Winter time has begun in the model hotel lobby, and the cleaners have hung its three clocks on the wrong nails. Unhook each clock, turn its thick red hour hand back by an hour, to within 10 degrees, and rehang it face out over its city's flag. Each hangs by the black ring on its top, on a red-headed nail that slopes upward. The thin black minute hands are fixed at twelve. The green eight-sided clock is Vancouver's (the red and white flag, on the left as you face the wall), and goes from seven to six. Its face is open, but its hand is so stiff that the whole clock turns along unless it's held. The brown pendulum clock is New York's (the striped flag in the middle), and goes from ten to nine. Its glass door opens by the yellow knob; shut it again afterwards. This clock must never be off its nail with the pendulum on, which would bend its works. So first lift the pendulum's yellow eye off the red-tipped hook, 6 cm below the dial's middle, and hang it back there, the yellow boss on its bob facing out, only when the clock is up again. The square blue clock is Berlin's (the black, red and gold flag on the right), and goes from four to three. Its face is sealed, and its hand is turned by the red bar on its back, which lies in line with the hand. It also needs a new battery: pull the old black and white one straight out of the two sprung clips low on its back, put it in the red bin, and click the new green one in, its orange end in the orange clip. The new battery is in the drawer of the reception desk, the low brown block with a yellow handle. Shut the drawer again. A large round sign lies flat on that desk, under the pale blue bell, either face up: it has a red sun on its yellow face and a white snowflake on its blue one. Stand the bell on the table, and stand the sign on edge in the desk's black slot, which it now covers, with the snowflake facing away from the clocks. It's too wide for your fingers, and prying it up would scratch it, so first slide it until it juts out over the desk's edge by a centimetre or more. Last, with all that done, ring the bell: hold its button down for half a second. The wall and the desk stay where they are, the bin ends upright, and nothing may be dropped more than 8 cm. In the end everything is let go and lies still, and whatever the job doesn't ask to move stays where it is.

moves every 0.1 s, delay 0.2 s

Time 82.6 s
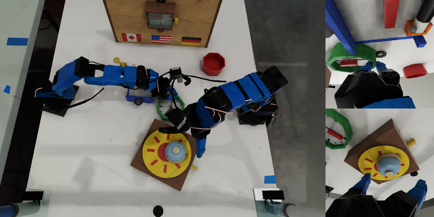C568 R514628282464591481454500589073 L511654325567574502492510401006

L495461537508495484495
L488466539513496484495
L478464538521500485495
L470467535528502489495
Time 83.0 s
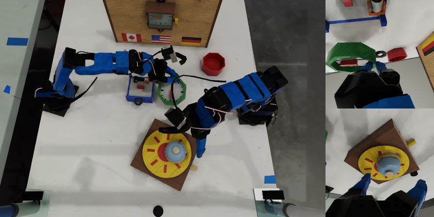C568 R514628282464591481454500589073 L511639337579560513501520402006

L466468529531503492495
L463469526534501494495
L462469521535500496495
L462469519535497498495
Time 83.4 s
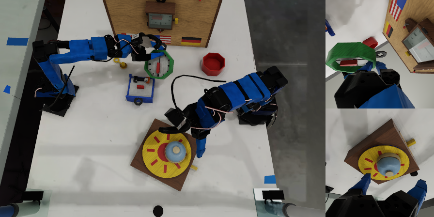C568 R514628282464591481454500589073 L498624352587537532504559420006

L463469516536496499495
L464470514535494501495
L465471513534492503495
L465471512533490504495
